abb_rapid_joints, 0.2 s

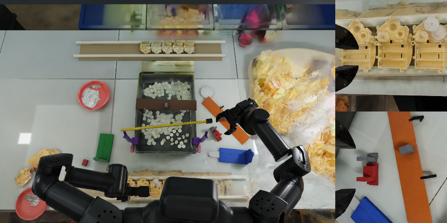R joints -47 -46 57 -77 -164 8 -80, 453 -250 115, -12 23 -97, -87 -49 0, 72. L joints -80 64 -140 -144 47 64 16, 107 268 57, 0 0 -100, -100 1 0, 29. Camera 74 59 1389, 35 0 -94, 0 -100 0
T_ROB_R: MoveAbsJ [-46.8,-45.7,57.0,-76.7,-163.9,7.9,-79.5], vmax, fine, tool0;
T_ROB_R: g_MoveTo 71.7;
T_ROB_L: MoveAbsJ [-80.3,63.5,-140.2,-143.8,47.2,63.7,15.8], vmax, fine, tool0;
T_ROB_L: g_MoveTo 29.0;

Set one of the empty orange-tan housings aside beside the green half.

T_ROB_R: g_MoveTo 72.7;
T_ROB_L: MoveAbsJ [-79.1,62.5,-139.8,-142.5,47.3,63.1,16.2], vmax, fine, tool0;
T_ROB_L: g_MoveTo 27.6;
